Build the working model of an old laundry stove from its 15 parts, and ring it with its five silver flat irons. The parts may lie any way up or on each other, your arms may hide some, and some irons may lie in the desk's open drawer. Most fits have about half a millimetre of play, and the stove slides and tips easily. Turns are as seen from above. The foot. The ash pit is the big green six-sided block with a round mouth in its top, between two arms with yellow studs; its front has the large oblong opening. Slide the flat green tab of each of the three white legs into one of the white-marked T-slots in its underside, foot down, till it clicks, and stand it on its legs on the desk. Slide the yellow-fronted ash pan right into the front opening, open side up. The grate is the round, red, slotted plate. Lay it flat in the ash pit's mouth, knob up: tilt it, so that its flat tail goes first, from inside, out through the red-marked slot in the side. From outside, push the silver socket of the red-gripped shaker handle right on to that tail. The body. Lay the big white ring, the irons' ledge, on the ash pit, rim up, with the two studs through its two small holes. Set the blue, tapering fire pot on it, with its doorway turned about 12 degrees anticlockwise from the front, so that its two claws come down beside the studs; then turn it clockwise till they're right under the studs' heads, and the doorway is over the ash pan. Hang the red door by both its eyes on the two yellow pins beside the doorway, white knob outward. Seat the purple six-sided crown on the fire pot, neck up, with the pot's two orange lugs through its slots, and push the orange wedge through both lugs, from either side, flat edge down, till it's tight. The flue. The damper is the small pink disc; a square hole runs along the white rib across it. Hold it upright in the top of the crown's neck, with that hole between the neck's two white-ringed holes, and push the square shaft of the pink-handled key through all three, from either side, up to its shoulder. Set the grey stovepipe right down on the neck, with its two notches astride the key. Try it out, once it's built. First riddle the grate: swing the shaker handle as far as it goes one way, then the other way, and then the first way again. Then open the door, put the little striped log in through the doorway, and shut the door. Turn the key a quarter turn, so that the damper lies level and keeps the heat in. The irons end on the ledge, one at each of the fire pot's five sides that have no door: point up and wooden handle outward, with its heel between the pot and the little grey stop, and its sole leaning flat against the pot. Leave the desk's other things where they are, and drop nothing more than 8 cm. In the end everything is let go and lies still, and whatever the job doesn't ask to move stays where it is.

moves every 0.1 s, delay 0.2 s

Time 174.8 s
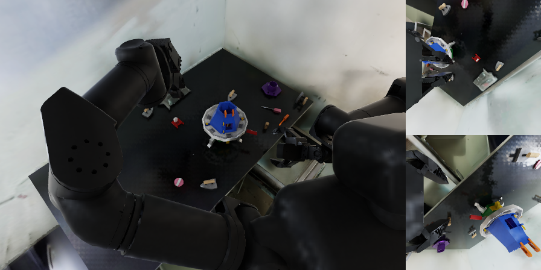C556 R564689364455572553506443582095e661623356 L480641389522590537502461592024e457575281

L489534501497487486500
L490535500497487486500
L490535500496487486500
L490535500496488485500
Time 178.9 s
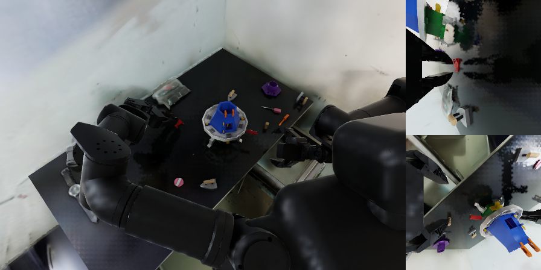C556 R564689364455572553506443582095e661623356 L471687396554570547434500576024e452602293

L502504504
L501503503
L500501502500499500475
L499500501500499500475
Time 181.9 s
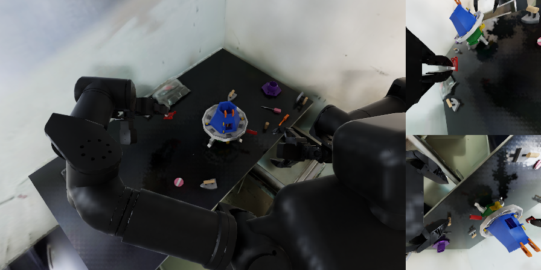C556 R564689364455572553506443582095e661623356 L465665388551573545414543527008e453590289

L490481492491486493493
L490482492491486493493
L495486491491485492493
L500490490490485493493
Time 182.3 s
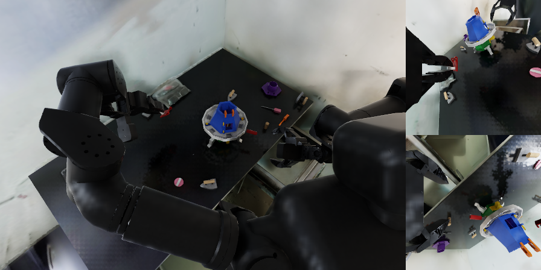C556 R564689364455572553506443582095e661623356 L462658384549574545416555502008e454587289

L506495488490485493493
L511498488491485493493
L514500485490486492493
L514500486490486492493
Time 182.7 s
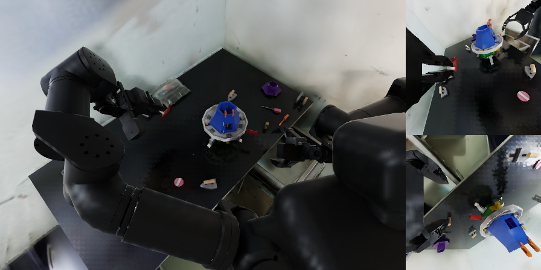C556 R564689364455572553506443582095e661623356 L463654380547576545425562475008e454586287

L512501488492487494493
L510501489493489495493
L510500491494491495493
L505500495497495497493
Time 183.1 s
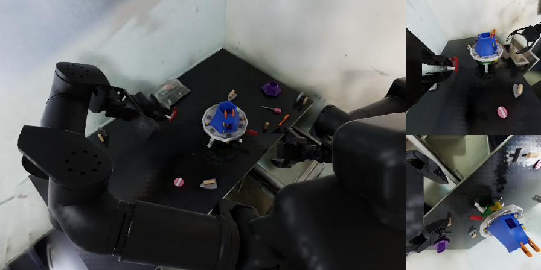C556 R564689364455572553506443582095e661623356 L469655374546577544439564453008e452585279

L504500496498496498493
L504499497497495498493
L505499496497495498493
L504500496498495498493
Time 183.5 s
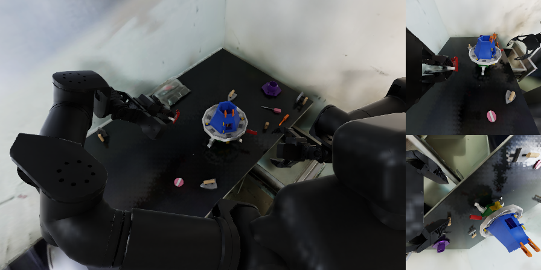C556 R564689364455572553506443582095e661623356 L472655372546577543446563444008e451584275

L505500496498495497493
L505500496497495497493
L503500498498497499493
hold
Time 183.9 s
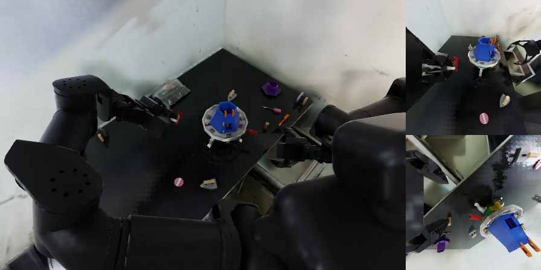C556 R564689364455572553506443582095e661623356 L474655370546578543452563438008e451583271

hold
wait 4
L506500495496493497493
L513500489492487493493
L517500485491486493493
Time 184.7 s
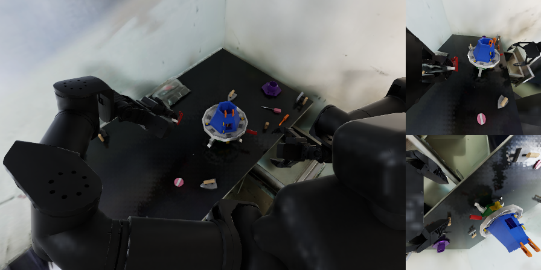C556 R564689364455572553506443582095e661623356 L475655370545578543456562435008e451582269

L516500485491485493493
L517499484491485493493
L516501484490486493493
L517501485490486494493e510484487
